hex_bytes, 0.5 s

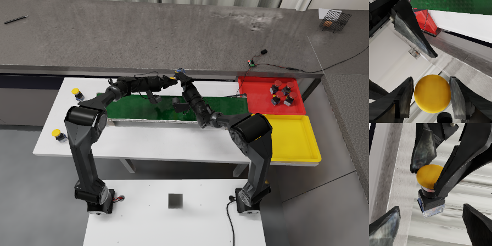R -7 695 614, -43 4 90, -17 -98 -4, 71. L -55 704 615, 85 36 38, -52 68 52, 37. Camera 896, 0 87 50, 100 0 0

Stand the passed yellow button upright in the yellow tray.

7CF8069776897FB8BE46B8027FD8037F58017FDC73
